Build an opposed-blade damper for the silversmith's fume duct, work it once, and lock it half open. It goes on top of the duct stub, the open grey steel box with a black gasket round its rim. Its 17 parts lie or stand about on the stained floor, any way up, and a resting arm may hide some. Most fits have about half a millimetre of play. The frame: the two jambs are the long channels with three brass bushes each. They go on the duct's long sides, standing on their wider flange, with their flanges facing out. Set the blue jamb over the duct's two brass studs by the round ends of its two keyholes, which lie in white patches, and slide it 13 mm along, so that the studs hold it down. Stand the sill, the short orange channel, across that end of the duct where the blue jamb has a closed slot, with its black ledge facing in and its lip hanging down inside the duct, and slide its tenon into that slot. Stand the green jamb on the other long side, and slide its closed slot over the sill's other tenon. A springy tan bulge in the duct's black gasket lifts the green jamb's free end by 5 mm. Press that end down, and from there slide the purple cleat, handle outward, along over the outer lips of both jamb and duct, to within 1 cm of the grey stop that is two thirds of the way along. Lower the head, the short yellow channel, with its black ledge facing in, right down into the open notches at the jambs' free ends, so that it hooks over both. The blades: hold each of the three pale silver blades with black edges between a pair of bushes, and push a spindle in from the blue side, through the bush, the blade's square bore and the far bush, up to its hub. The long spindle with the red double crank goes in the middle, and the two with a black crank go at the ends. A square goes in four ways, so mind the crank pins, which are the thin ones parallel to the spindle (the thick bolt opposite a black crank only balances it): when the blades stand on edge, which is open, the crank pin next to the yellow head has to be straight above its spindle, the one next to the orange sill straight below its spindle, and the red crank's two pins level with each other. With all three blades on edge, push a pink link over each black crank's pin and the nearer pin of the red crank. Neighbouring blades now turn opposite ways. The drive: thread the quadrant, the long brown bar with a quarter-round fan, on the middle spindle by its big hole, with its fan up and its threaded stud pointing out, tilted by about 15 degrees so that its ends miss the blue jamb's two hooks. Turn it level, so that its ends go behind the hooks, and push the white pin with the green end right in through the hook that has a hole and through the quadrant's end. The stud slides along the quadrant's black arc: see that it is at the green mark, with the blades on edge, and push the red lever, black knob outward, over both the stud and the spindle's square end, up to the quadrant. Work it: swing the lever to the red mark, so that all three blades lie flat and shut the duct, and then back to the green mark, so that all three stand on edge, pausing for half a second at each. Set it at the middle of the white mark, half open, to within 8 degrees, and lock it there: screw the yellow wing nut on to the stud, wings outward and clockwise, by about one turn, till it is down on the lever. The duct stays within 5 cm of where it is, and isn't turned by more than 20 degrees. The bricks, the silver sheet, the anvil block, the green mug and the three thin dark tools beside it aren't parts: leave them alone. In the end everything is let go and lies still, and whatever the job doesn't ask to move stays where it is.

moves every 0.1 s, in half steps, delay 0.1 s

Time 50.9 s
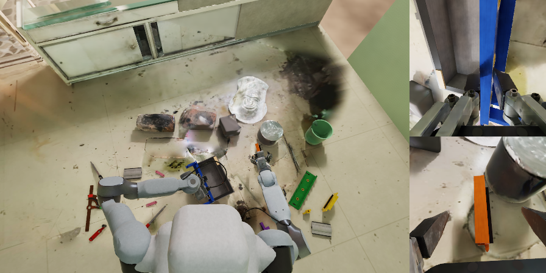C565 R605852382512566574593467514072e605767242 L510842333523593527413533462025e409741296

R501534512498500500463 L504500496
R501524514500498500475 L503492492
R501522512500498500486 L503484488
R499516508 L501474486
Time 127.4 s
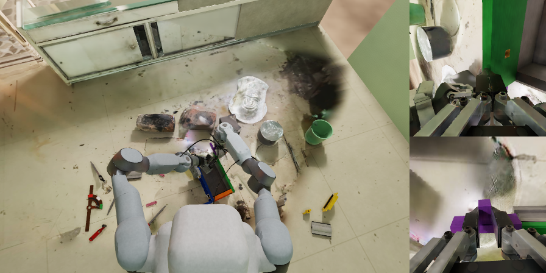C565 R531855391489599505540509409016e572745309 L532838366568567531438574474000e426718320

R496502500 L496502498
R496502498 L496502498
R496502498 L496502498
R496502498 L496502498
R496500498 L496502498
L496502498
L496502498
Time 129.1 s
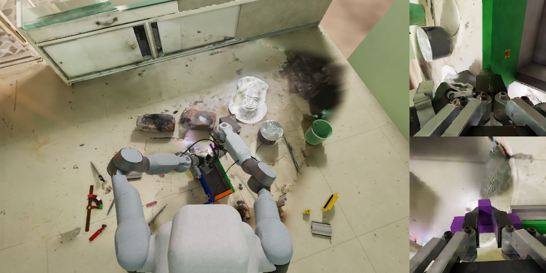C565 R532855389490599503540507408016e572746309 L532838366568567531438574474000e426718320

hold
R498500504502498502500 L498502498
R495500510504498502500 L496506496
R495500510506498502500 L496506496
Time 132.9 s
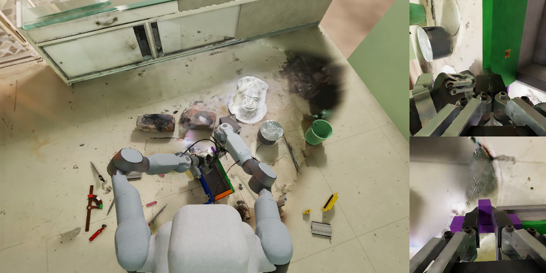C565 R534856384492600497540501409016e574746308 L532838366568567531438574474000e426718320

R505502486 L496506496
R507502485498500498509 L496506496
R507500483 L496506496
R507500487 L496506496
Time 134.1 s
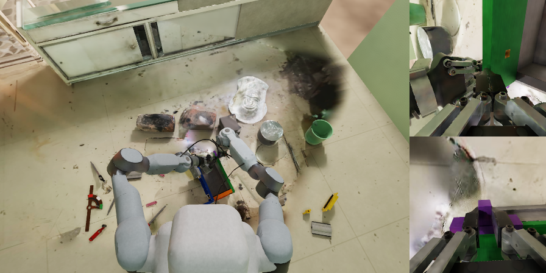C565 R538856376493600496540499409016e583749303 L532838366568567531438574474000e426718320

R503496492 L496506496
R503496492 L496506496
R505498492 L496506496
R503498492 L496506496
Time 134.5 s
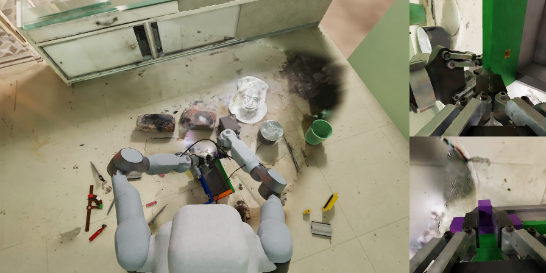C565 R539856374493600496541499409016e585750302 L532838366568567531438574474000e426718320

R505496492 L496506496
R505496490 L496506496
R505496492 L496506496
R503496492 L496506496
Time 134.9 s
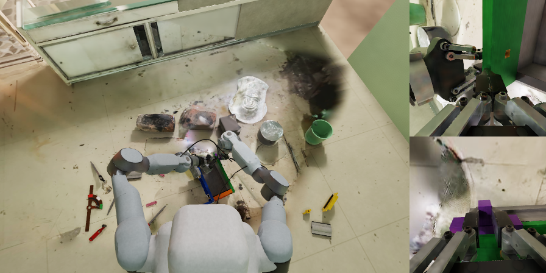C565 R540856372493600496541499409016e588751300 L532838366568567531438574474000e426718320

R505496492 L496506496
R503496492 L496506496
R503498492 L496506496
R505496492 L496506496
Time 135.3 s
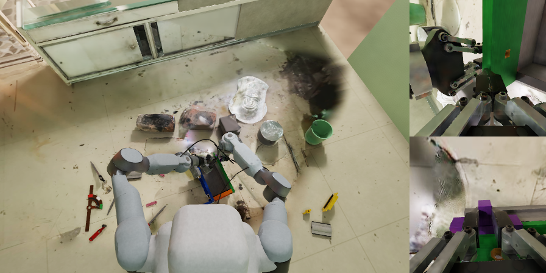C565 R541856369493600496541499409016e590751298 L532838366568567531438574474000e426718320

R505496492 L496506496
R505496492 L496506496
R503496492 L496506496
R503496492 L496506496
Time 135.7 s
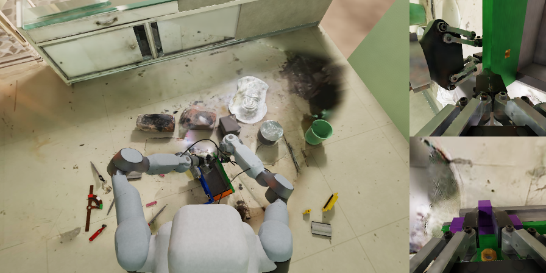C565 R542856367493600496541499409016e593752296 L532838366568567531438574474000e426718320

R503496492 L496506496
R505496492 L496506496
R503496492 L496506496
R503496492 L496506496
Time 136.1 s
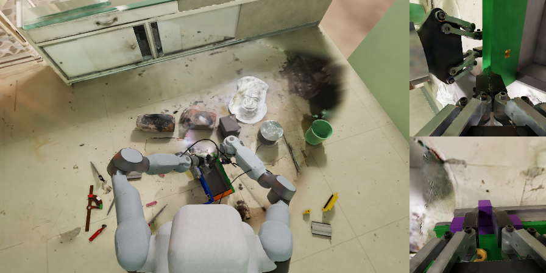C565 R543856364493600496541499409016e595752295 L532838366568567531438574474000e426718320

R505496492 L496506496
R503496492 L496506496
R503496492 L496506496
R505496492 L496506496
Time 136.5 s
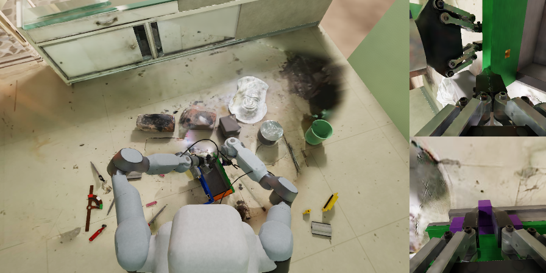C565 R544857362493600496541499409016e597752293 L532838366568567531438574474000e426718320

R503496492 L496506496
R503496492 L496506496
R505496492 L496506496
R504496494 L496506496
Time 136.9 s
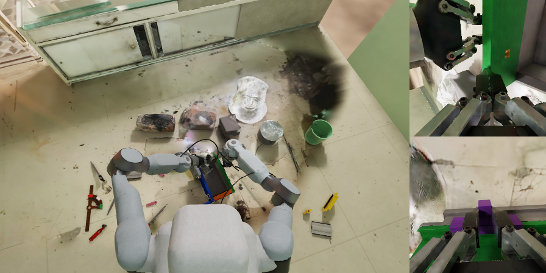C565 R545857359493600496541499409016e599752291 L532838366568567531438574474000e426718320

R504496494 L496506496
R505496492 L496506496
R505496492 L496506496
R504496494 L496506496
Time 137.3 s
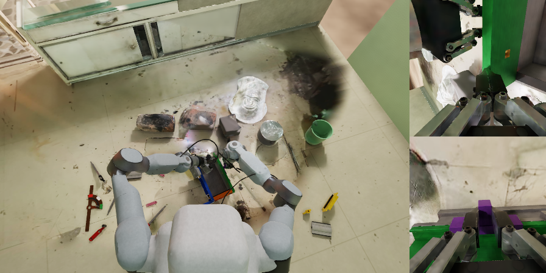C565 R546857357493600496541499409016e601753289 L532838366568567531438574474000e426718320

R504496494 L496506496
R504496494 L496506496
R505496492 L496506496
R505496492 L496506496
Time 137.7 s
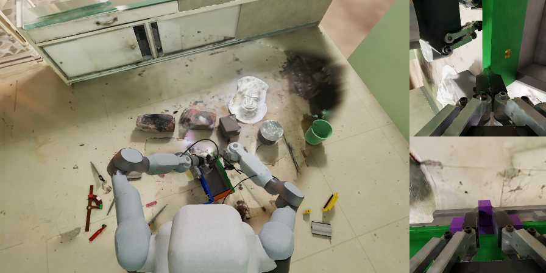C565 R547857355493600496541499409016e603753288 L532838366568567531438574474000e426718320

R504496494 L496506496
R504496494 L496506496
R503496492 L496506496
R504496494 L496506496
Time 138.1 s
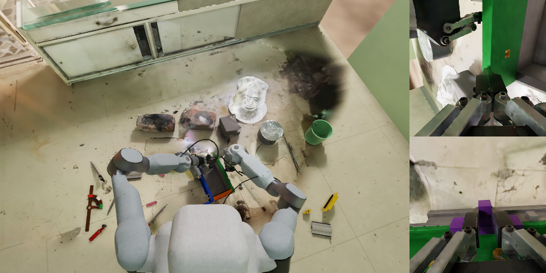C565 R548857352493600496541499409016e605753286 L532838366568567531438574474000e426718320

R504496494 L496506496
R506496494 L496506496
R504496494 L496506496
R502496500 L496506496
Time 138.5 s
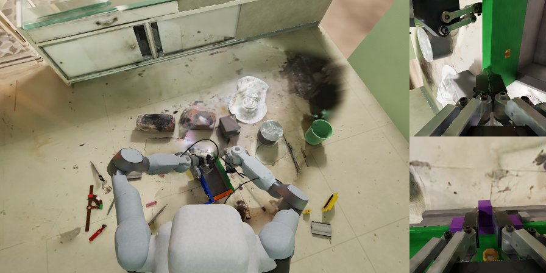C565 R550857350493600496541499409016e607752285 L532838366568567531438574474000e426718320

R500496504 L496506496
R498496504 L496506496
R498496504 L496506496
R498496504 L496506496
R500496504 L496506496
R500496504 L496506496
R500498504 L496506496
R498498502 L496506496
L496506496
R500500500500500500519 L496506496498498502490
R500500500500500500519 L496506496
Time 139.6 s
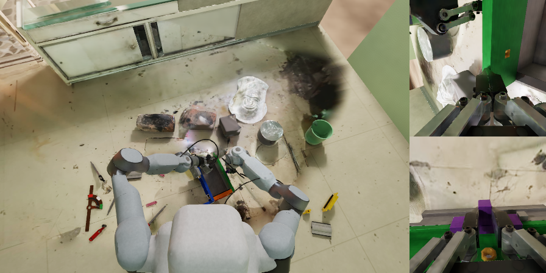C565 R549856350493600496541499409021e607752284 L532838366568567531438574474000e426717320

R500500500500500500514 L496480496
L496456496
R502494500 L498460502
R502486500 L505474512
